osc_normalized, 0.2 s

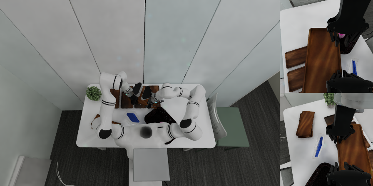R 256 -26 255, 11 33 -94, 94 -33 0, 17. L 288 60 228, -11 -32 -94, -94 33 0, 6. Camera -186 23 1305, 46 1 -89, -1 -100 -2

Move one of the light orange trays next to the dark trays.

[0.009, 0.002, -0.043, -0.011, 0.008, 0.000, 0.43, 0.000, 0.000, 0.000, 0.000, 0.000, 0.000, 1.00]
